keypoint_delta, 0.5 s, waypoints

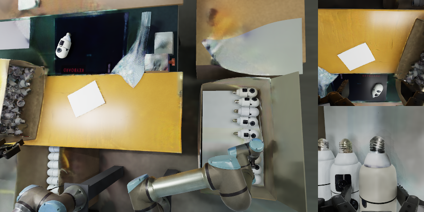R 333 1558 -273, 8 90 -42, 0 42 91, 79. L -793 783 -91, 1 89 46, -100 0 2, 88. Camera 1192, -19 98 6, 98 19 0

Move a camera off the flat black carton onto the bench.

R501455515501501505500498496 L500500500495500500504500500
